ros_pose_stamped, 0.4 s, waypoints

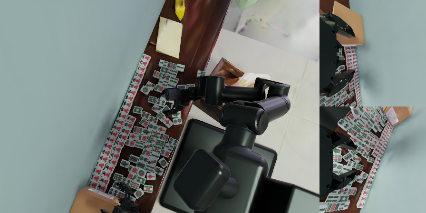R 299 -248 110, 56 30 -77, 47 -88 -1, 54. L 375 224 268, 81 -12 -57, -14 -99 1, 82. Camera 231 -30 1489, 5 -14 -99, -93 -36 0
right_pose: {position: {x: 0.2988, y: -0.2475, z: 0.1103}, orientation: {x: -0.914, y: -0.226, z: -0.327, w: 0.084}}
right_gripper: {position: 0.0536}
left_pose: {position: {x: 0.3749, y: 0.2240, z: 0.2678}, orientation: {x: 0.884, y: -0.063, z: 0.462, w: 0.036}}
left_gripper: {position: 0.0824}

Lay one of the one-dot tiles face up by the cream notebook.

right_pose: {position: {x: 0.3545, y: -0.2731, z: 0.0853}, orientation: {x: -0.888, y: -0.415, z: -0.177, w: 0.086}}
right_gripper: {position: 0.0533}
